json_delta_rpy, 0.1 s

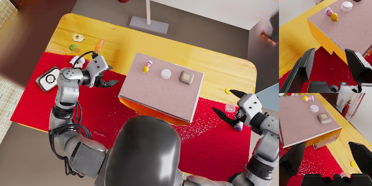R 298 -203 192, 47 73 -50, 86 -50 8, 82. L 283 197 167, 53 -59 -60, -74 -68 1, 57. Camera 57 20 787, 29 10 -95, 30 -95 -1

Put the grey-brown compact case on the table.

{"right": {"position": {"x": 9.3, "y": 13.6, "z": -2.1}, "rotation": {"roll": -1.7, "pitch": 1.3, "yaw": 2.7}}, "left": {"position": {"x": 8.7, "y": -12.0, "z": -0.1}, "rotation": {"roll": 0.2, "pitch": 0.0, "yaw": 0.1}, "grip": 0.68}}
